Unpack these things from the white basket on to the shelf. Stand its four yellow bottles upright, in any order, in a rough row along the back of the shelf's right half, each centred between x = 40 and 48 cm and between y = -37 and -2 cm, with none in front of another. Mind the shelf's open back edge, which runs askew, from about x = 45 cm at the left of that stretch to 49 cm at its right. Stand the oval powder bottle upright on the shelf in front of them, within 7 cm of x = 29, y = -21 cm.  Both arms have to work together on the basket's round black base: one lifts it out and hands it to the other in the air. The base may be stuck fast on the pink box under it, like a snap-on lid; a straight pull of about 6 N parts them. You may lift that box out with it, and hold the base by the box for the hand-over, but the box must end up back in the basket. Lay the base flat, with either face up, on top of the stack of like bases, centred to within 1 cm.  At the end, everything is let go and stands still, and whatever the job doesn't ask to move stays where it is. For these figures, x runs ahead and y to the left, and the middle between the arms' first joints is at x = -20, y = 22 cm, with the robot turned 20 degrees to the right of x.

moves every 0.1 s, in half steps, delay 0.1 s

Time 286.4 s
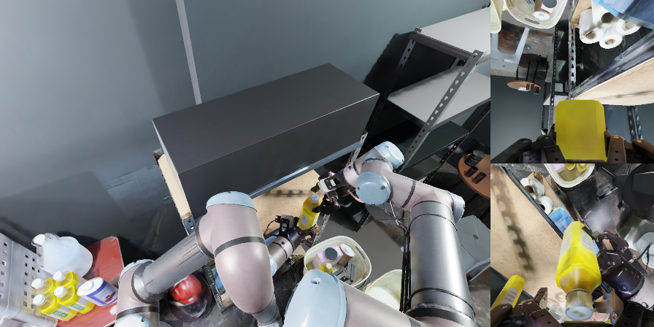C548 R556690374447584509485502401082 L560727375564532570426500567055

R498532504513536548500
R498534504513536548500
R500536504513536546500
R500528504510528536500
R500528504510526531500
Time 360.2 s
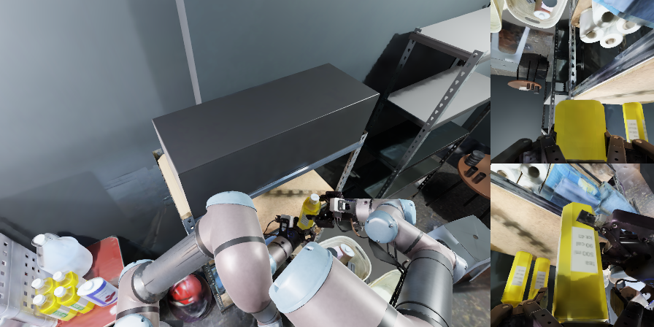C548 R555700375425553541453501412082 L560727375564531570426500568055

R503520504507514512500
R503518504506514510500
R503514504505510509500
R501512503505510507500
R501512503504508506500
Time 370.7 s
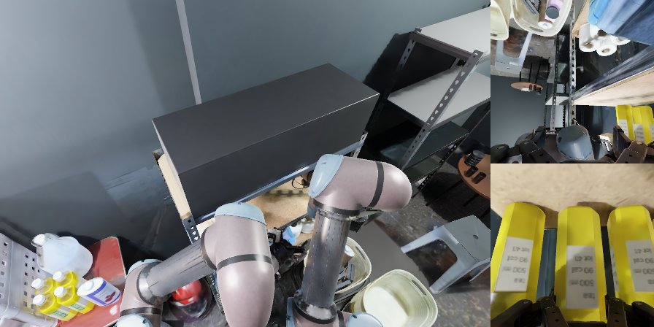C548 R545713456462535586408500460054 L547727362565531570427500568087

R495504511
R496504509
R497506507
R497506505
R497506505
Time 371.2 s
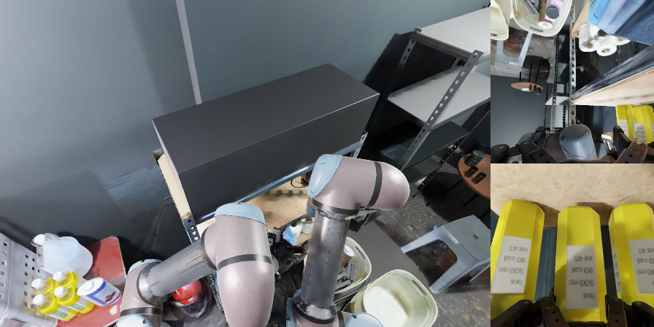C548 R545713457462535586408500460054 L547727362565531570427500568087

R497506505
R497506505
R497506505
R497506505
R497506505
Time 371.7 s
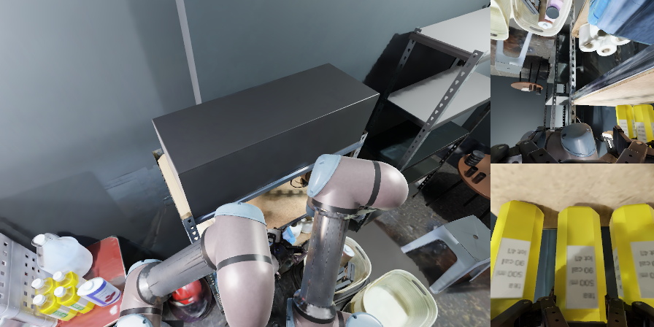C548 R545714458462535586408499460054 L547727362565531570427500568087

R497506505
R496506505
R496504505
R496504503
hold
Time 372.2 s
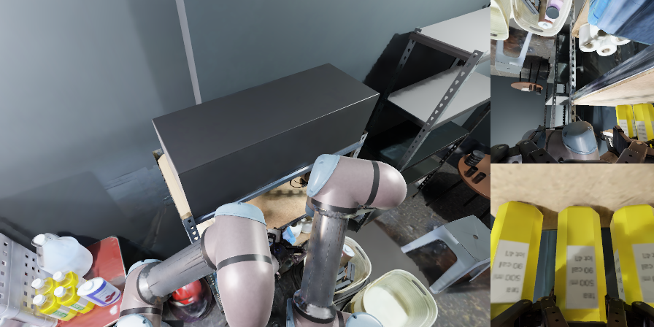C548 R544715459462535586408499460054 L547727362565531570427500568087

hold
hold
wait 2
R500498500502500501515
R500500500500500500515
R500500500500500500515
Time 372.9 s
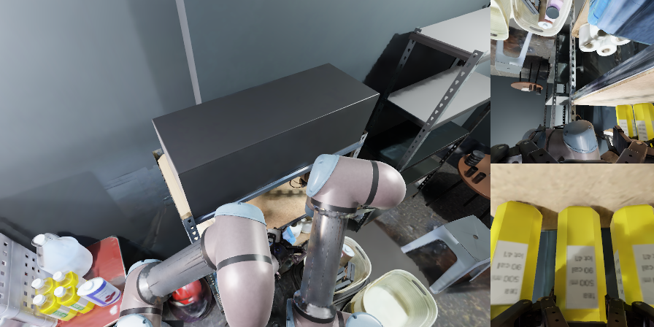C548 R544715459462535586408500460054 L547727362565531570427500568087

R500500500500500500515
R504498491500500500513
R509498480
R513498473
R516494468
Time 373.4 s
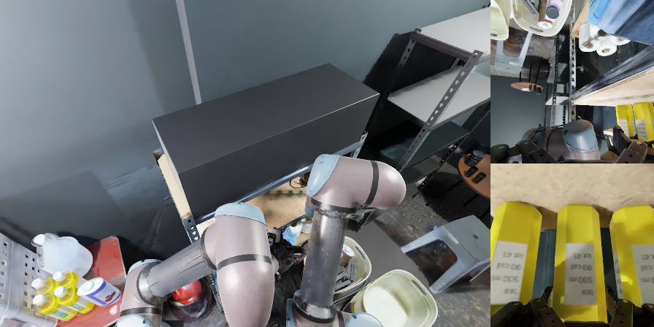C548 R544715458462534586408500460068 L547727362565531570427500568087

R516494466
R516494468
R515496469
R513496473
R511496477
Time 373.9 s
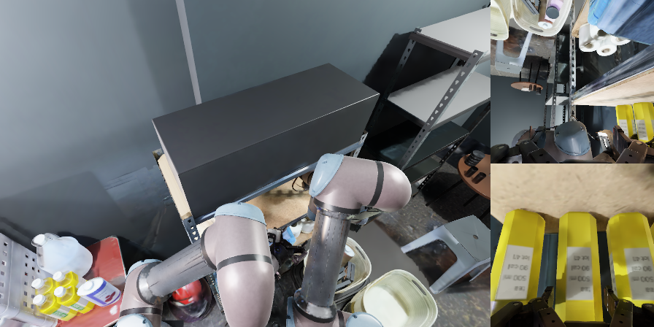C548 R546715454462534586408500460068 L547727362565531570427500568087

R511488477
R512480475498502499500
R514472471
R515468469496500498500
R511476477
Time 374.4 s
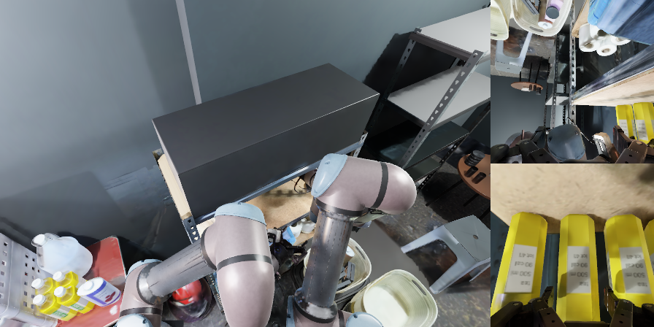C548 R548713450462535586408500460068 L547727362565531570427500568087

R508482484
R505490489
R503496495
R502498496
hold
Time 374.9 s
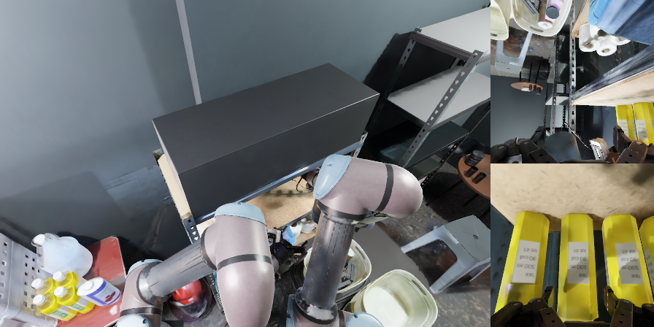C548 R549710448462536586408500460068 L547727362565531570427500568087

hold
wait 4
R512506494498502499500
R537522473493504492500
R574544442485504486500
R611570402476506480500
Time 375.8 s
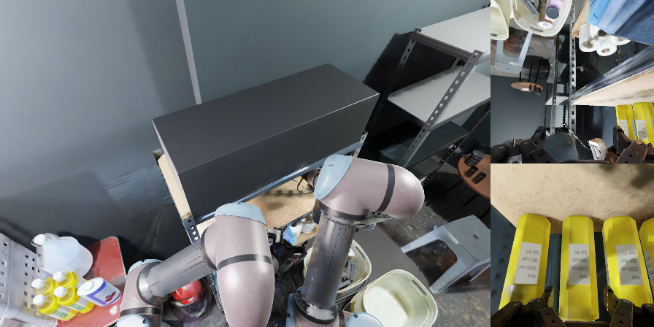C548 R550711446463537585408500460068 L547727362565531570427500568087

R637592357467506476500
R643608316461504475500
R610588344467502482500
R594590321466500484500
R573590305466498488500
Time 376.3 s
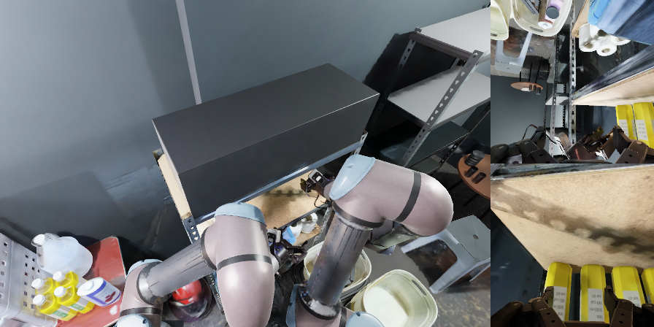C548 R569724426471554579407505462068 L547727362565531570427500568087

R555592287466496493500
R533586287467494495500
R513574309471494500500
R499554353479494501500
R493534404488496503500
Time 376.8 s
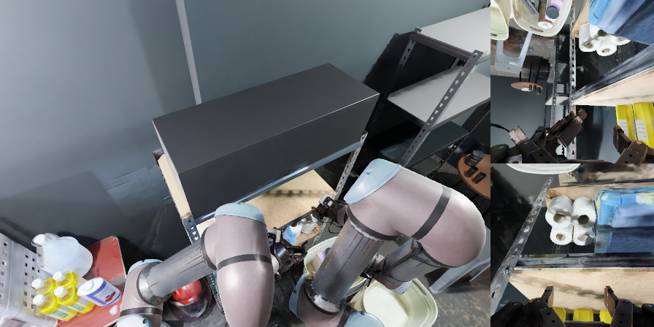C548 R577736397472568568408502460068 L547727362565531570427500568087

R494520444493498501500
R496510471
R497504488
R498502495
hold
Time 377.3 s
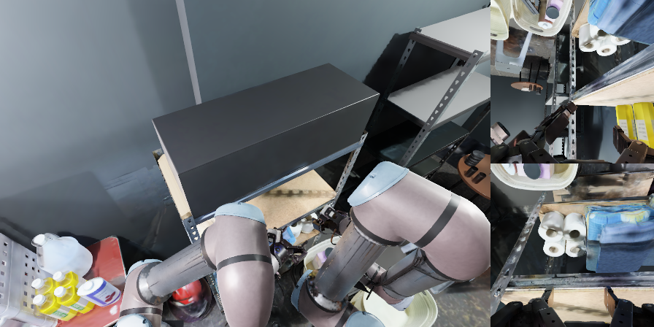C548 R577740388471571564409500459068 L547727362565531570427500568087

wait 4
R506504505
R524514514497504501500
R550532530492510503500
R583558549486518502500
R617586567480526504500
R646616581476534504500
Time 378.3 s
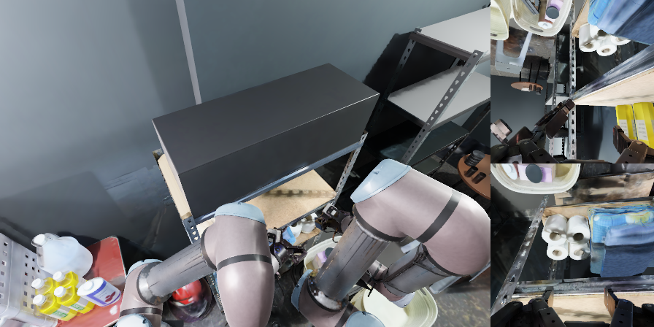C548 R582743390473573563407498462068 L547727362565531570427500568087

R670650590471540504500
R690682595469546505500
R649650573476538504500
R657674570474542503500
R660702565474546503500
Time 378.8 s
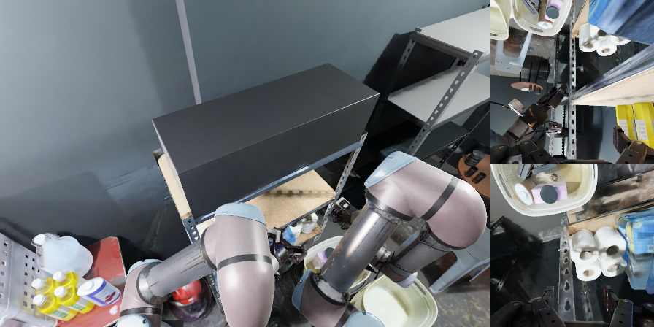C548 R605764403483580557402492482068 L547727362565531570427500568087

R627666550479538501500
R636698545478544500500
R639726538476548500500
R610686526480540499500
R613714518480544499500
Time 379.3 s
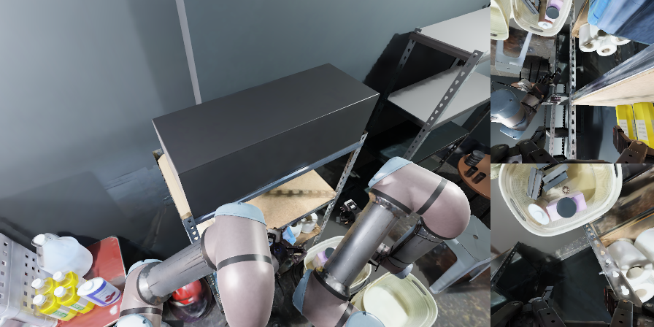C548 R627792411494587549401491505068 L547727362565531570427500568087

R610734506479548499500
R584690500483538499500
R584708491484542497500
R576716481484544497500
R570728469485546495500
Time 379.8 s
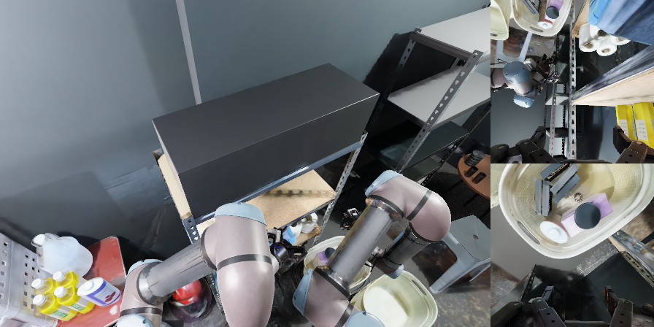C548 R642823412505591540404493527068 L547727362565531570427500568087

R561726460485546495500
R547704456487542494500
R536670457489534495500
R523626465493526497500
R514582476496516498500
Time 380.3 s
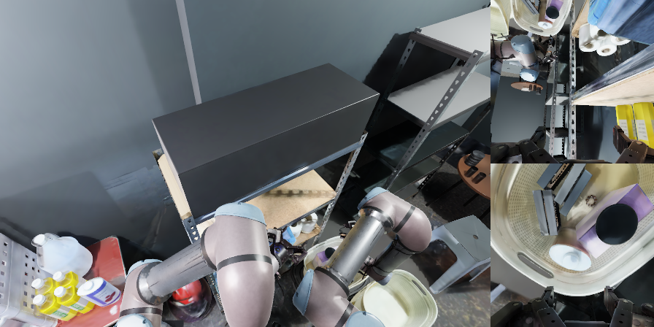C548 R650854407516594531412499548068 L547727362565531570427500568087

R507548486498510499500
R504526491
R500514496
R500508496
R499506497
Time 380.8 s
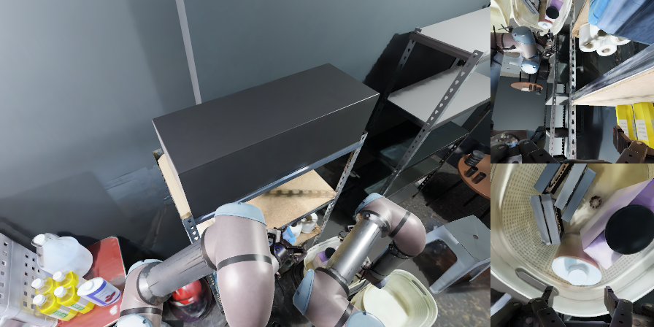C548 R652861405518594529415500553068 L547727362565531570427500568087

hold
hold
hold
hold
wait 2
R501510503500500500488
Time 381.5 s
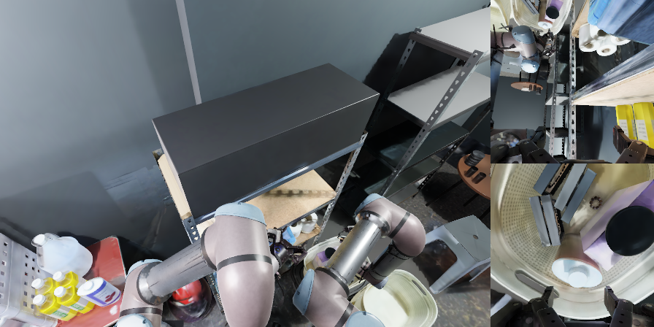C548 R652862405518594529415500553068 L547727362565531570427500568087

R503522504500500500488
R503534504500500500488
R503534504
R501536503
R499536502
